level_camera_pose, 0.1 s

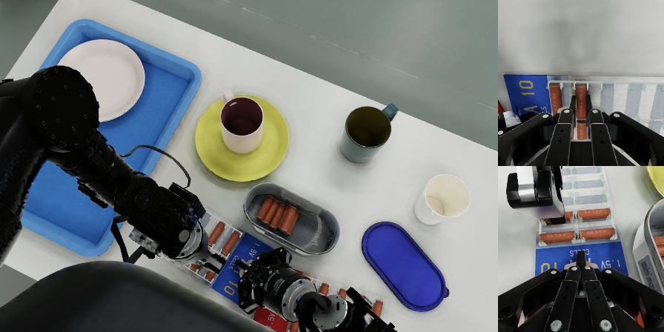R -13 982 148, -56 71 43, 61 0 80, 0. L -90 980 164, 10 99 -4, -84 11 54, 14. Camera 1000, 0 95 33, 100 0 0
R497746287444571543561500580000 L478745291510599496416511554014

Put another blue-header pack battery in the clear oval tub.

R498747286444571543561500579000 L477744291510599496416511554000
